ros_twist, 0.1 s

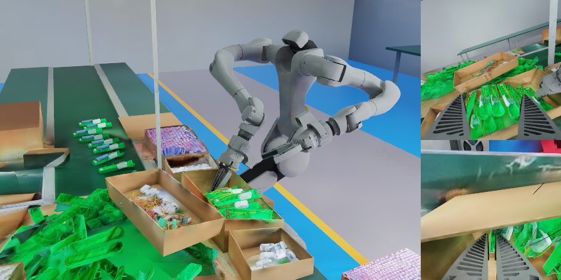R 450 220 30, 56 14 -82, -1 99 16, 13. L 312 410 226, 94 -3 -35, -13 -95 -28, 119. Camera 1006 1684 818, -32 -88 -34, -94 34 0

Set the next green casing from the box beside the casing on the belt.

right_twist: {linear: {x: 0.000, y: 0.000, z: 0.000}, angular: {x: 0.00, y: 0.00, z: 0.00}}
right_gripper: {position: 0.013}
left_twist: {linear: {x: 0.000, y: 0.000, z: 0.000}, angular: {x: 0.00, y: 0.00, z: 0.00}}
left_gripper: {position: 0.119}
